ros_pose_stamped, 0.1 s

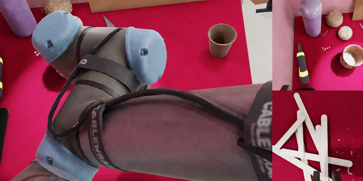R 297 60 53, -4 -34 -94, -99 14 -1, 18. L 370 364 409, 45 -1 -89, 3 -100 3, 88. Camera -1 -2 700, 50 9 -86, 5 -100 -8
right_pose: {position: {x: 0.2967, y: 0.0600, z: 0.0533}, orientation: {x: 0.646, y: -0.743, z: 0.116, w: 0.130}}
right_gripper: {position: 0.0175}
left_pose: {position: {x: 0.3705, y: 0.3644, z: 0.4094}, orientation: {x: 0.972, y: 0.017, z: 0.233, w: 0.009}}
left_gripper: {position: 0.0875}

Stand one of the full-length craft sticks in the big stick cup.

right_pose: {position: {x: 0.2958, y: 0.0500, z: 0.0254}, orientation: {x: 0.646, y: -0.743, z: 0.116, w: 0.131}}
right_gripper: {position: 0.0170}
